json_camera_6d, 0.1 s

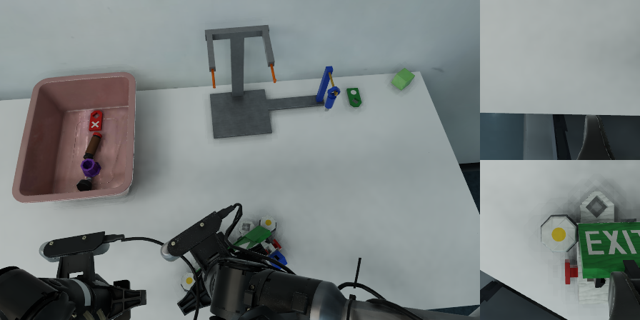R -35 186 564, -17 23 96, 80 -53 27, 20. L -196 220 530, 7 35 93, 99 -15 -2, 40. Camera 703, 0 -45 -89
{"right": {"position": [-0.035, 0.186, 0.564], "rotation": [-0.570, -0.817, 0.089, 0.803, -0.531, 0.270], "gripper": 0.020}, "left": {"position": [-0.196, 0.220, 0.530], "rotation": [-0.133, -0.925, 0.356, 0.989, -0.150, -0.020], "gripper": 0.040}}

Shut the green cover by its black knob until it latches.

{"right": {"position": [-0.019, 0.220, 0.580], "rotation": [-0.563, -0.819, 0.111, 0.810, -0.522, 0.266], "gripper": 0.013}, "left": {"position": [-0.196, 0.220, 0.530], "rotation": [-0.134, -0.925, 0.356, 0.988, -0.151, -0.020], "gripper": 0.040}}
